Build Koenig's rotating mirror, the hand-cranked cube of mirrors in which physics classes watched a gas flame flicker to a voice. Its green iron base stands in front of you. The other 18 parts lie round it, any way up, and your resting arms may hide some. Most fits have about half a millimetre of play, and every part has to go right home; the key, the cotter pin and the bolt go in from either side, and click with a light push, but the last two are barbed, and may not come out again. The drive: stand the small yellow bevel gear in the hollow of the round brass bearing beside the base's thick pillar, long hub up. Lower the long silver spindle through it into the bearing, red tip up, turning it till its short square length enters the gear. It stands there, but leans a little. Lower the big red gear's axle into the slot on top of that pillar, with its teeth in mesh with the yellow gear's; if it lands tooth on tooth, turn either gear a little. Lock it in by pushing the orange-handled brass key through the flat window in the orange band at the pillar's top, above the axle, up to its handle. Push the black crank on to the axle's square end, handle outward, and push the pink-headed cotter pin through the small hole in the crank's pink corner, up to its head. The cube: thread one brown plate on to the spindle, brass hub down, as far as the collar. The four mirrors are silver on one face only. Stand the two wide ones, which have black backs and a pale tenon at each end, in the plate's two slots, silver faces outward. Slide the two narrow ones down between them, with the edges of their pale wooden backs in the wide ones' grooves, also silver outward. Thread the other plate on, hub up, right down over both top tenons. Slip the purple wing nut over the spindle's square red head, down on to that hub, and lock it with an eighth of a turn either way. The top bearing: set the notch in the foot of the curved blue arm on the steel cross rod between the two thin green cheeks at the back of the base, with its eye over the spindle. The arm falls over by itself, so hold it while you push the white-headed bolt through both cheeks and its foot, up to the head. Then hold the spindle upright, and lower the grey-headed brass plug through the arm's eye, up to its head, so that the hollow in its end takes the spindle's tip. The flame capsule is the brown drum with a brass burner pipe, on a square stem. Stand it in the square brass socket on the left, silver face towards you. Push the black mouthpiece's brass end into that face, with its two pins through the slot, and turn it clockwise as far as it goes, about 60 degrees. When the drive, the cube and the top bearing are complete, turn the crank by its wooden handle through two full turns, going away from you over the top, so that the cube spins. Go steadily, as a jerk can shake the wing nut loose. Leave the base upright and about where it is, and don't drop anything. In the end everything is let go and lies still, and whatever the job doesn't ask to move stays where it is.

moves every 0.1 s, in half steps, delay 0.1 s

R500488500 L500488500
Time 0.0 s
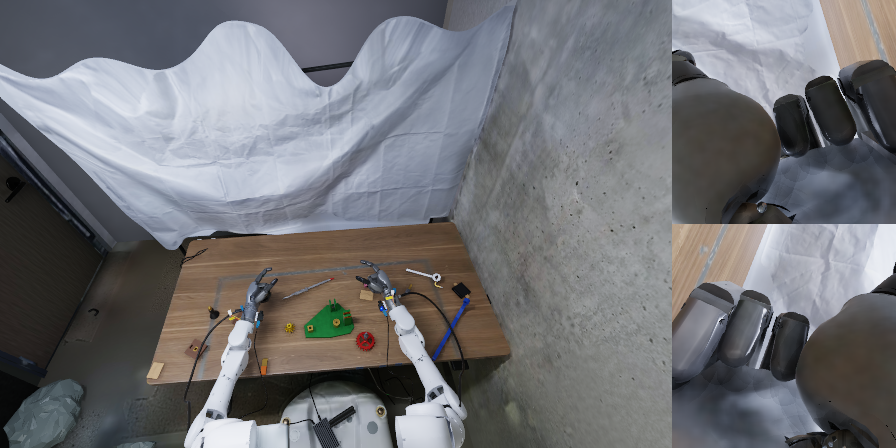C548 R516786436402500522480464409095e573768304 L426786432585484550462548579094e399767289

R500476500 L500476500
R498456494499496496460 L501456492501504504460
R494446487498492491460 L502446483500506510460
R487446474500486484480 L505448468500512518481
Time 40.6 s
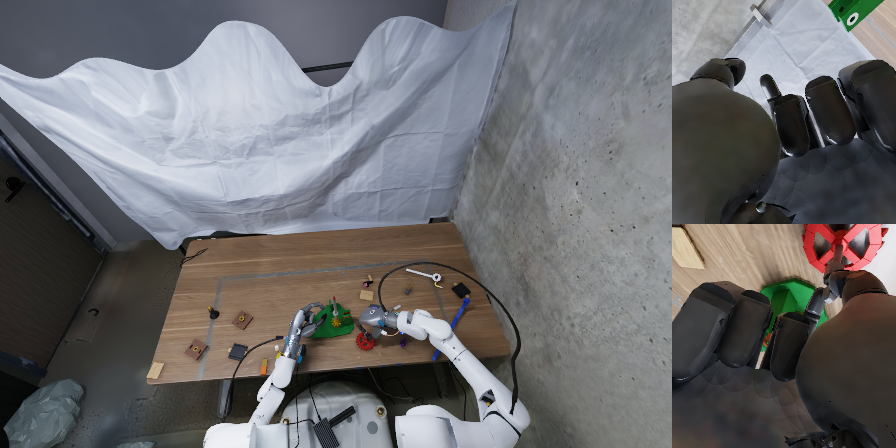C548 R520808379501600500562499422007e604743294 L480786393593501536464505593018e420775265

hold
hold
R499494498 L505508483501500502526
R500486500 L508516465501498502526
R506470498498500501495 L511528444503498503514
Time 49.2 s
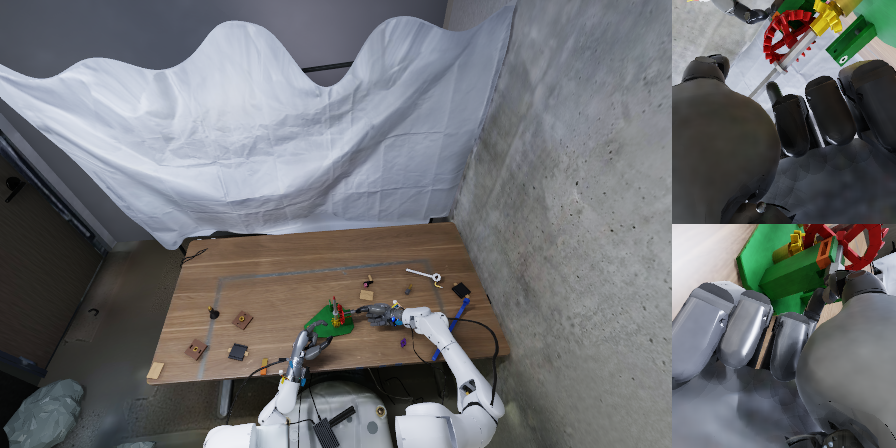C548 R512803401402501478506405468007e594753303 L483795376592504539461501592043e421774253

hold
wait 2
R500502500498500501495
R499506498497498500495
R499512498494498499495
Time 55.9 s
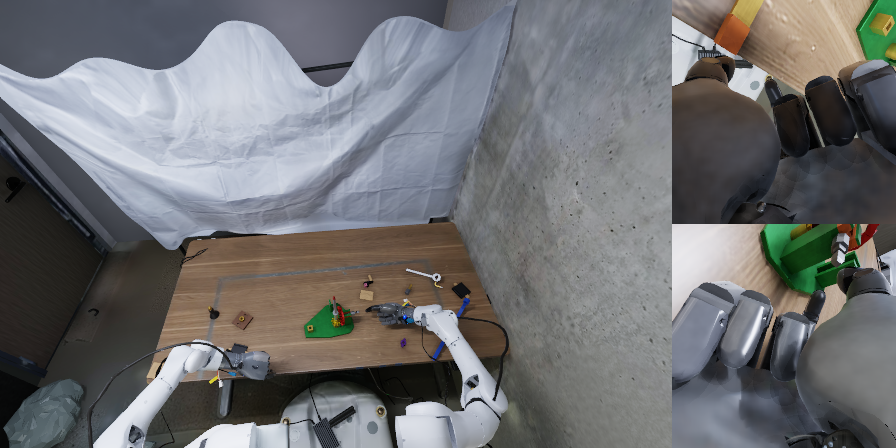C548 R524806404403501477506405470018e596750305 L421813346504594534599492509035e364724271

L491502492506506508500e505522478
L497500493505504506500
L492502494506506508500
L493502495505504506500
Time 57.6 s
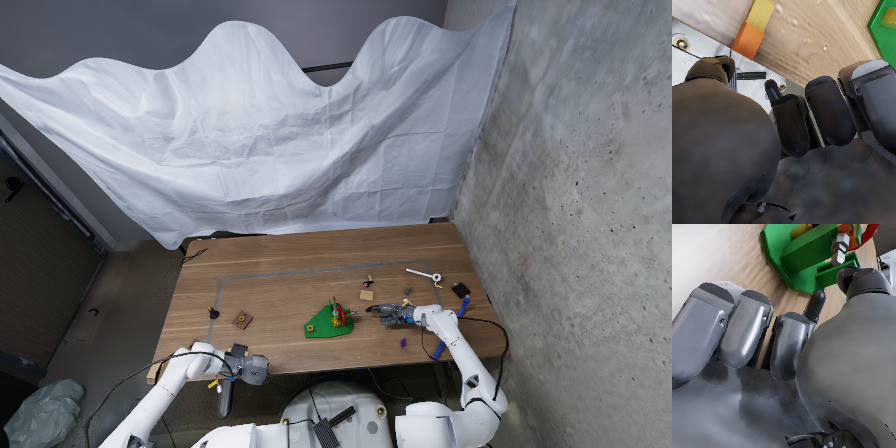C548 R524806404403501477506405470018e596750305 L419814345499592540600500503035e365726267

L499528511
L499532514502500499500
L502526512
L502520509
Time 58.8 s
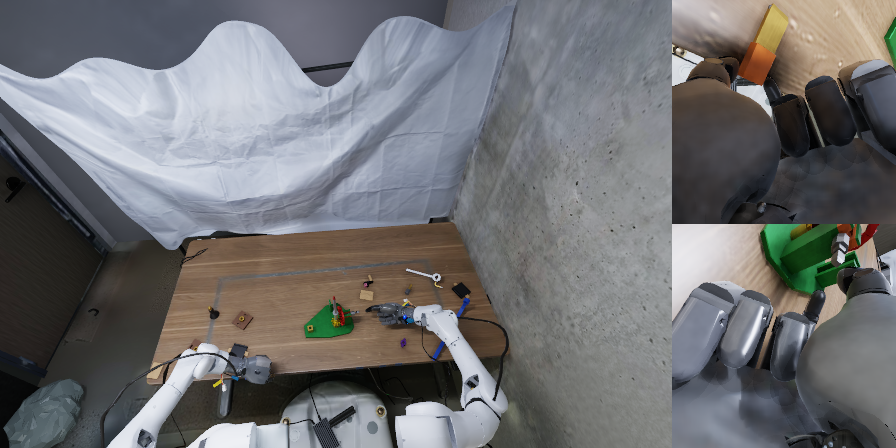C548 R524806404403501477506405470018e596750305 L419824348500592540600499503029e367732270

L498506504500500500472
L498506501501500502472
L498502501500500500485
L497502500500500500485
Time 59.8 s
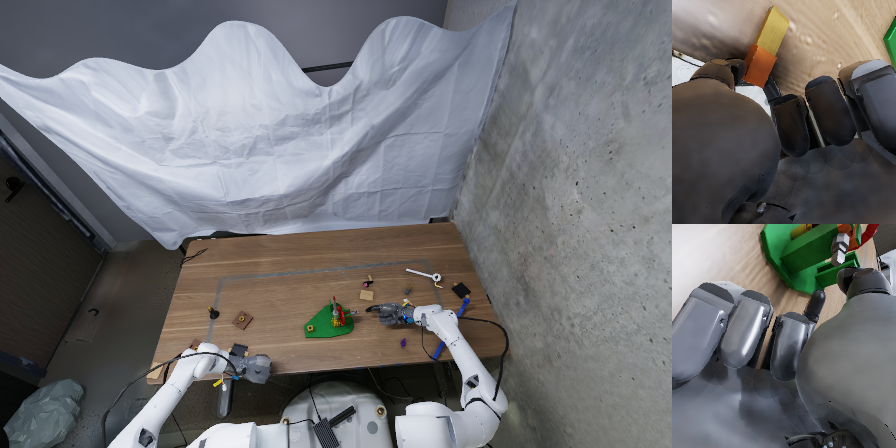C548 R524806404403501477506405470018e596750305 L419824349500591540600498503018e367732271

R501490494507494497526 L499488498
R501480489516488495514 L509466498502498499490
R502476480521484491500 L517448499503496497490
R502474477522484490500 L537446498505490496490
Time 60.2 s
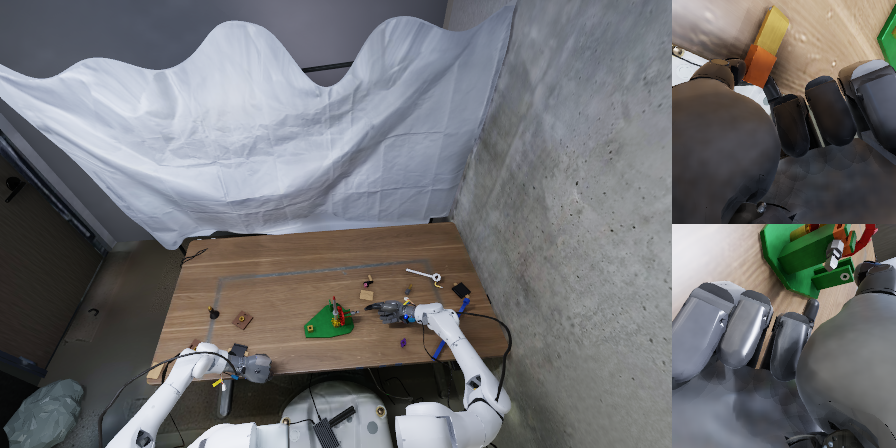C548 R524803403404506473504407463043e598748304 L420820349500591541600498504018e367731269

R504472479524484491500 L554452500506486495490
R503480482518486493500 L552464497505488493490
R503482482515488493500 L555472504505488493490
R502480483518486493500 L563476511505486493490
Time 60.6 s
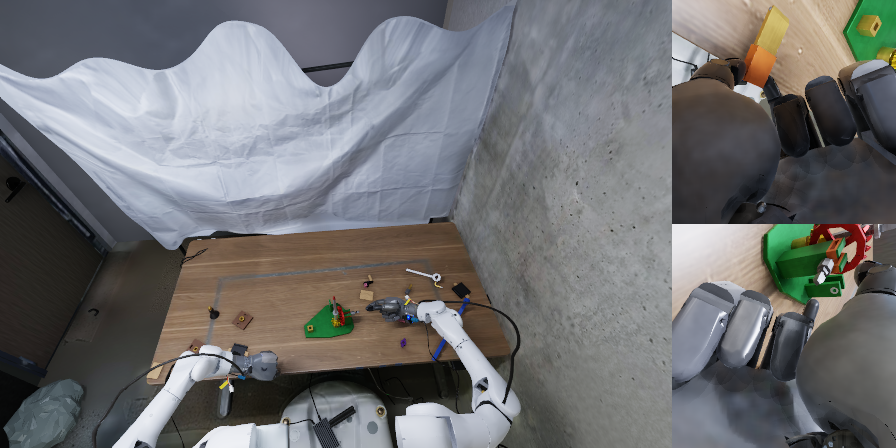C548 R525798400408517465503413450043e602744302 L428813349499590544599495513018e368733265

R500478482519486492500 L577472512505488491490
R502480483519486492500 L575472519506490492490
R502478480519486492500 L578474519505490493490
R503478482518486493500 L578476519502492493490
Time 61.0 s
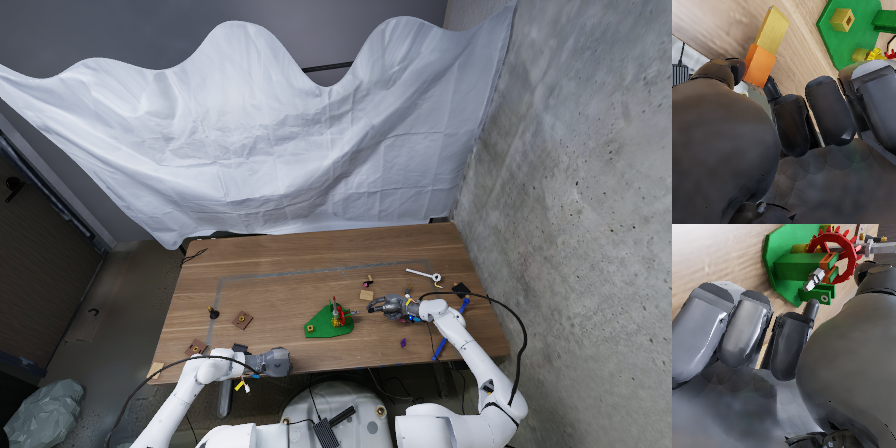C548 R526793397413527459504421439043e604741300 L441809351498589546597491523018e372742263

R502478480518486493500 L578476519502494493490e514528530
R503480482519486492500 L577476522503496495490e510520538
R502480483519486492500 L573480520502496496490
R502478483518486490500 L579480521
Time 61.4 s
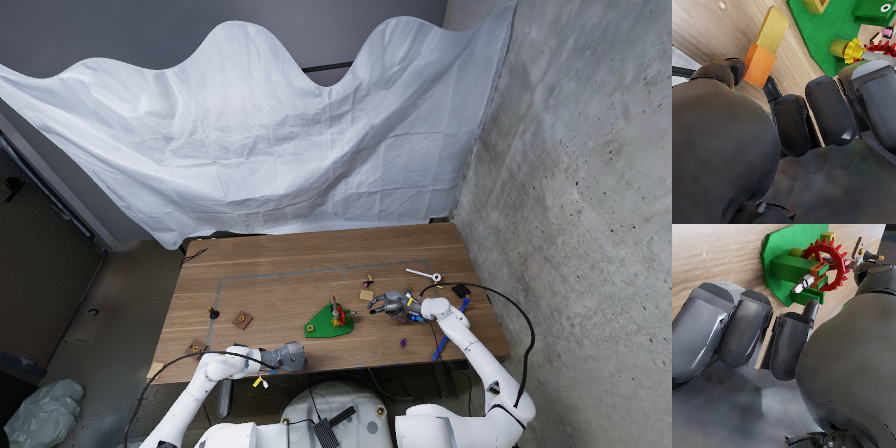C548 R527788394418537456507430429043e607737298 L455805355498589546595488528018e376748269

R502478480518486490500 L580478523
R502478480519486492500e505496483 L579478521502500496490e527528553
R502480480518486493500e503504482 L577480522e527524555
R499476483519488495500 L578482519502502499490
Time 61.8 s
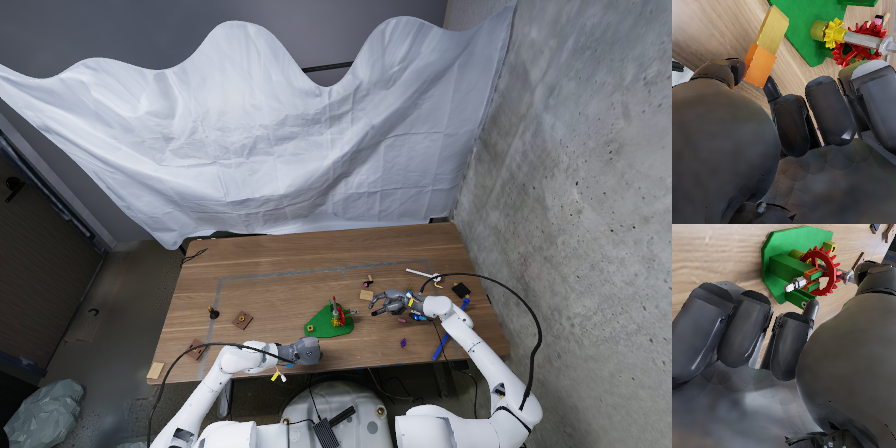C548 R527784392426549454509439421043e609734296 L469803359498589546594486530018e382756278

R500476484518488493500 L580480520
R502478483519486492500 L580482523500506500490
R503480482519486492500e500506484 L579486521500508503490
R503480482518486493500e499514483 L579486521503508503490
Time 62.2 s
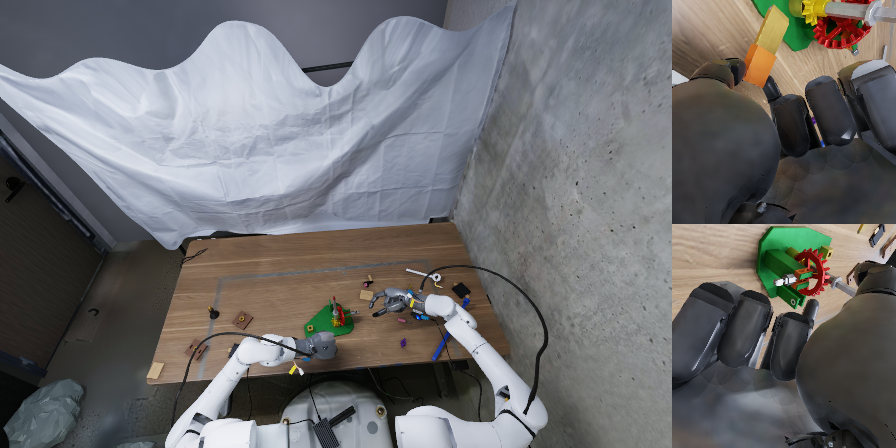C548 R528779389433559455514450415043e610732293 L483801363498589546595487529018e390761289

R499476483519486495500 L579488521501508504490
R500474484521486494500 L579492524502510506490e549500579
R502476483518486493500 L574492525503512507490e546492579
R502480483516488492500e497512487 L562500529505510509490
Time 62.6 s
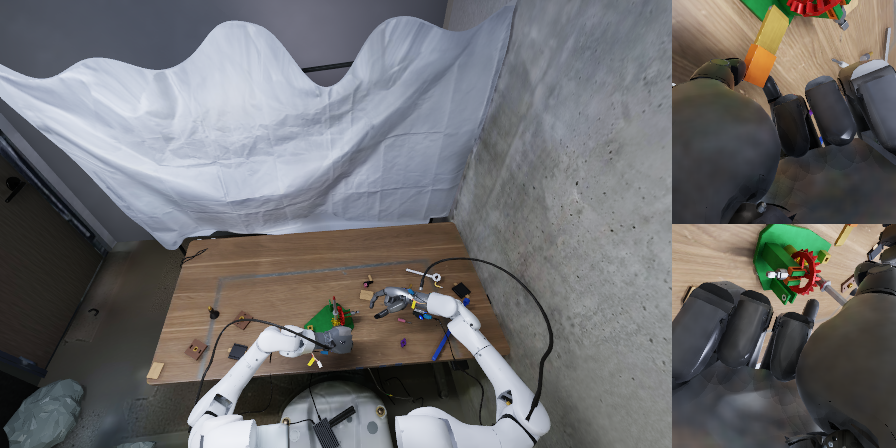C548 R529774386440568457521461410043e610732291 L497800368496588547597491525018e400763301

R501482486515490493500e494520487 L550504529503510507490
R497482487513490497500 L539506525502508506490
R500486490510492497500 L529502520502506506490
R499492493506494498500 L518504519501504504490e508484532
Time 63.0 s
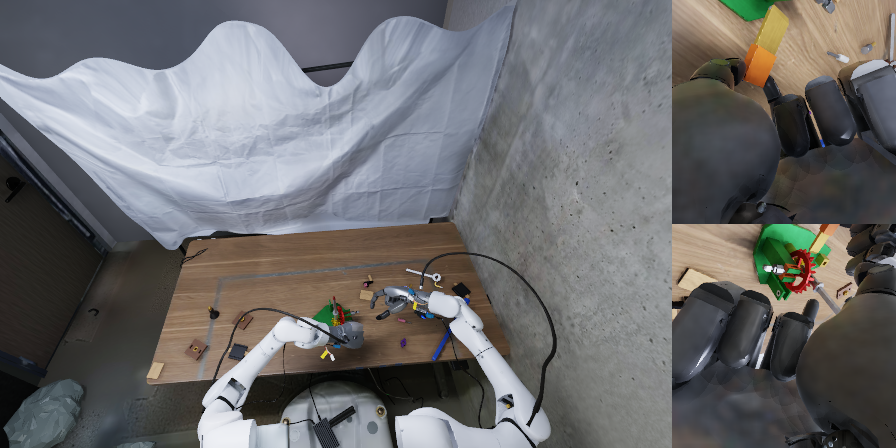C548 R529770384446575460525470408043e610734289 L506801373494587549598496520018e408762311

R499494493504496499500e495512494 L508504519e499482527
R499496496504498499500e495516494 L502504519
R497494497 L503504516501502502490
R499496496503498500500 L504504515
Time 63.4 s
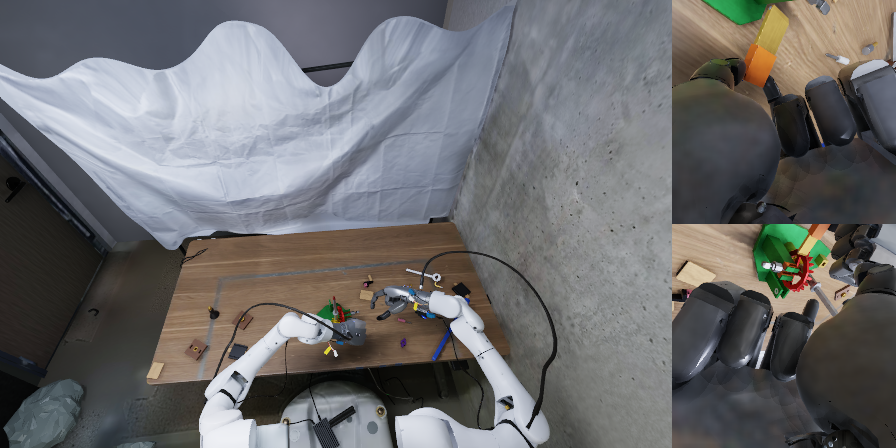C548 R529769383448577462527472408043e609735288 L507803376493587549598497518018e409759316

R499500496 L505500509
L502500509
L502500512
L500500510
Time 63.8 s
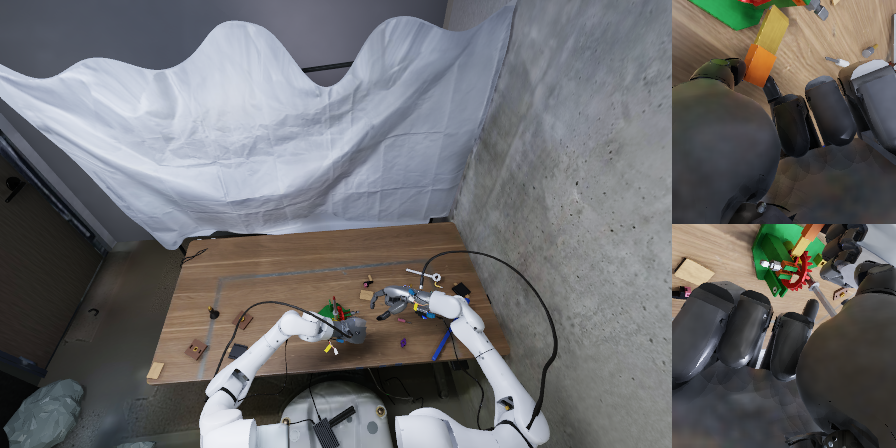C548 R529769383449577462528473408043e609735288 L507804378493587549598497518018e409759317

L503496503
L504496499
L504496499
L504496499
L503496500
L503496500
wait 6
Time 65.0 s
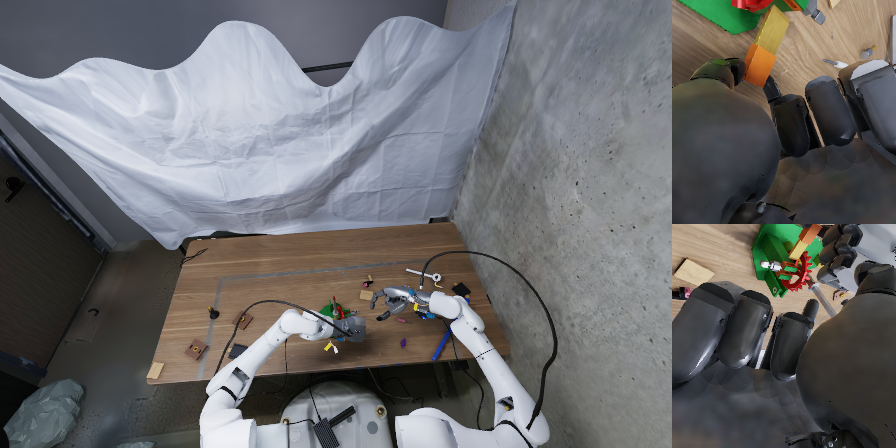C548 R529769383448577462528473408043e609735288 L508803379494587549598497518018e409758318

L498498501
L497496505502500499490
L494496512
L491498518
L493498516
L493500513
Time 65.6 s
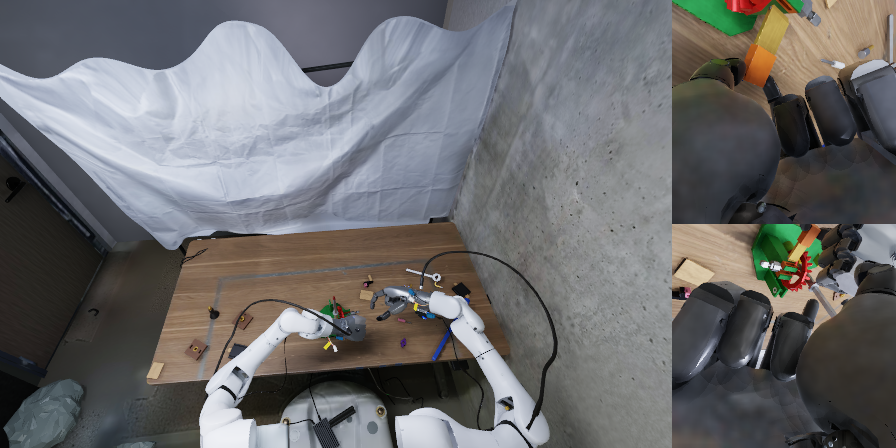C548 R529769383448577462528473408043e609735288 L507803380494587550598497517018e409758318

L494500512
L496500511
L496500511e489490506
L496500511e491490508
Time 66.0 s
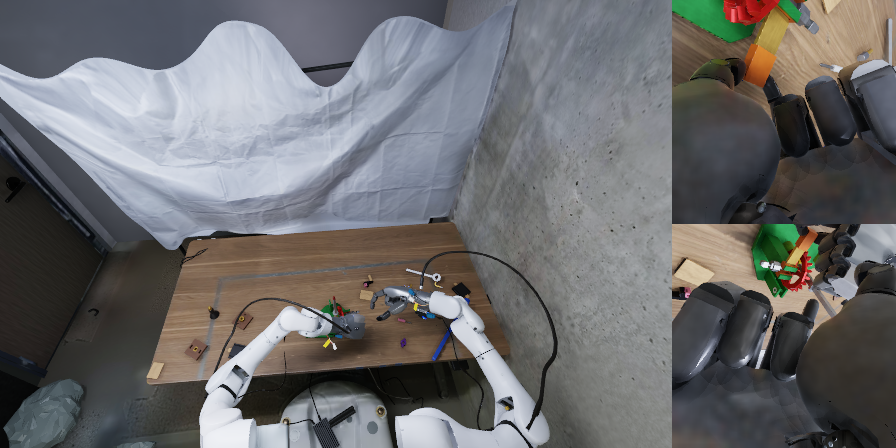C548 R529769383448577462528473408043e609735288 L507803382494587550598497517018e409757319

L494498515
L500500500500500500490
L500500500
hold
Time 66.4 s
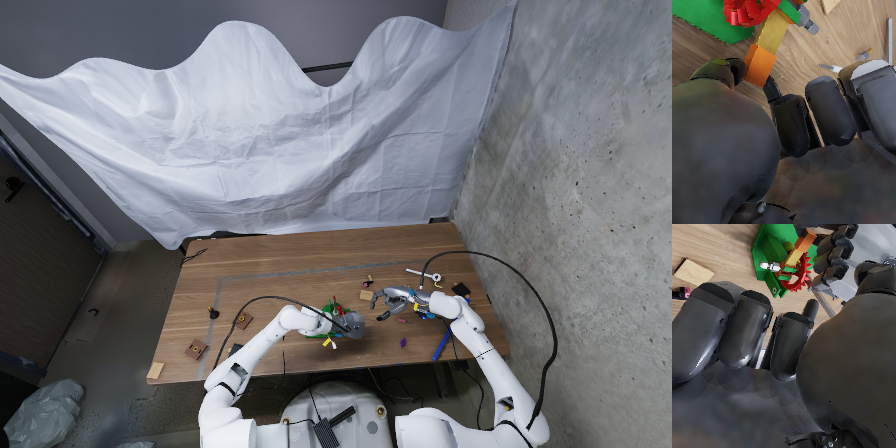C548 R529769383448577462528473408043e609735288 L507803383494587549599497517018e408756320

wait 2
L500500500502496499490
L498500501502494496490
L498498504
L498498510
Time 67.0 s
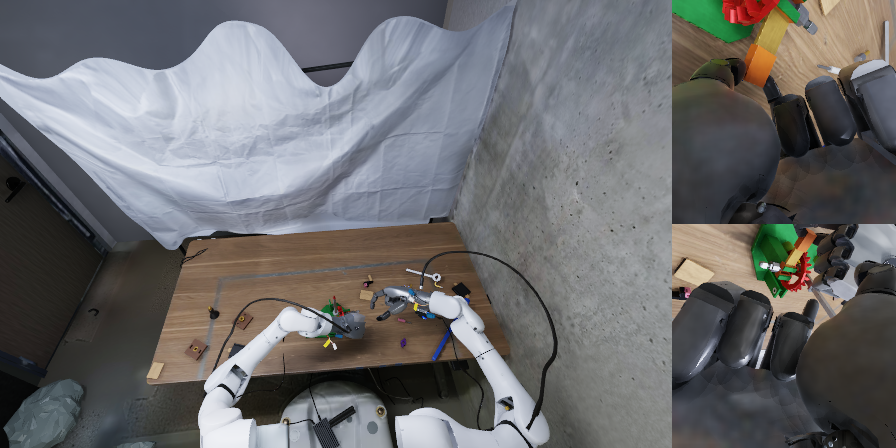C548 R529769383448577462528473408043e609735288 L507803382495586550598495518018e408756319

L499500511
L499502511
L496504508
L495504507
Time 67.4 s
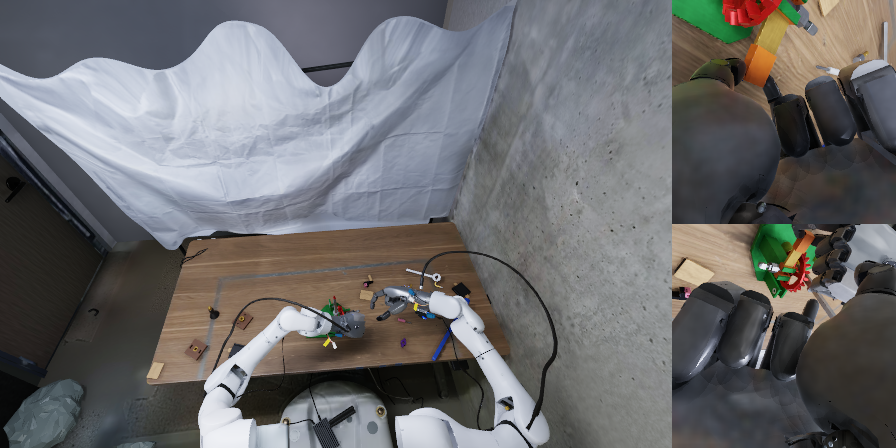C548 R529769383448577462528473408043e609735288 L507803383495587550598495519018e408756319

L493504503
L491502502
L491498502
L493496503
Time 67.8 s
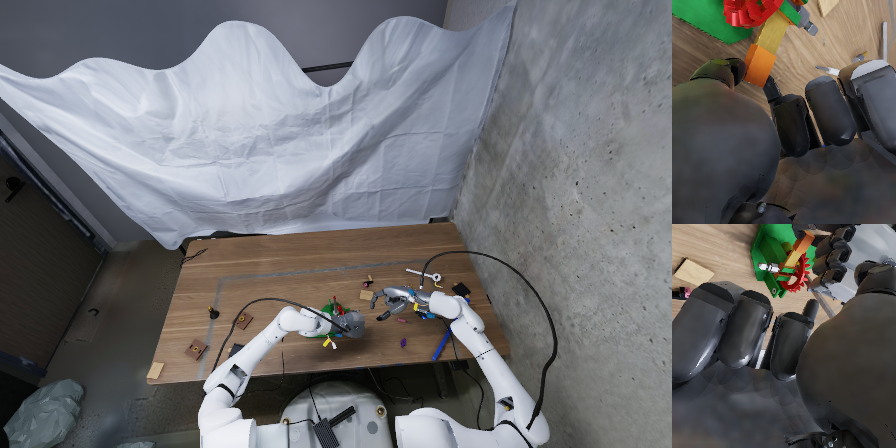C548 R529769383448577462528473408043e609735288 L507803383495587550598495518018e408756319

L496496508
L500498510
L500502510
L499504508
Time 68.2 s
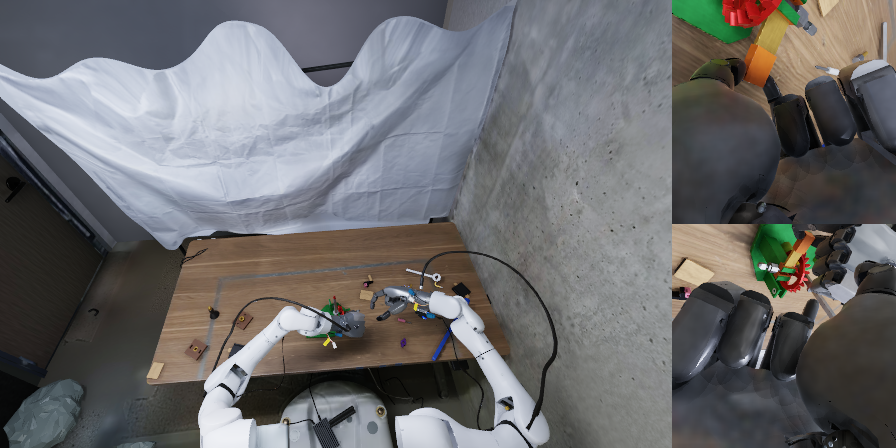C548 R529769383448577462528473408043e609735288 L507803384495587550598495519018e408756319

L496504508
L494504505
L494502505
L494500505
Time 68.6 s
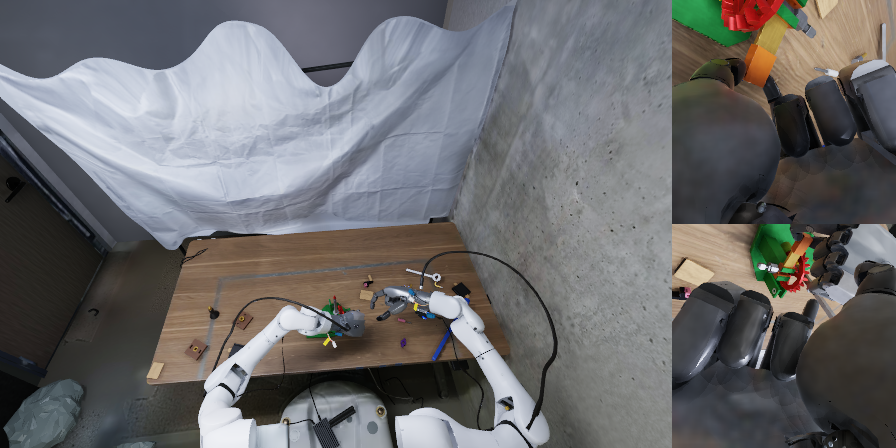C548 R529769383448577462528473408043e609735288 L507803384495587550598494519018e408756320

L494500505
L495500504
L495500507
L493500511
L500500500
L500500500
hold
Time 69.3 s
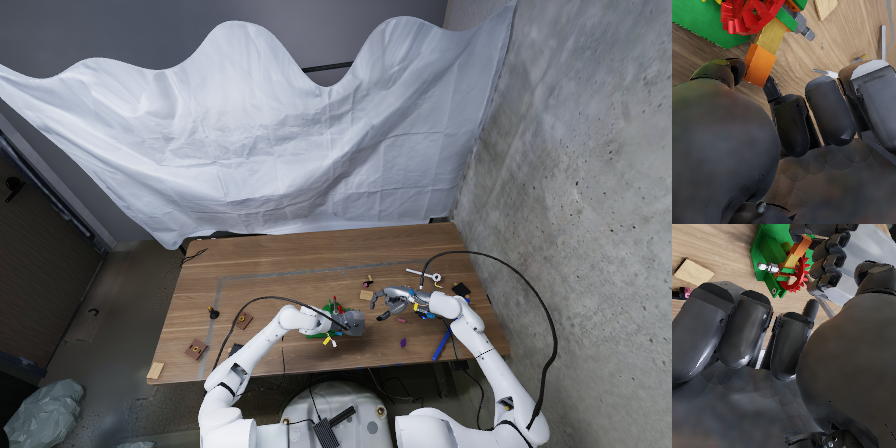C548 R529769383448577462528473408043e609735288 L507803385495586550598495519018e408756320

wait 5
L500500503
L499500506
L498500510
L500500500
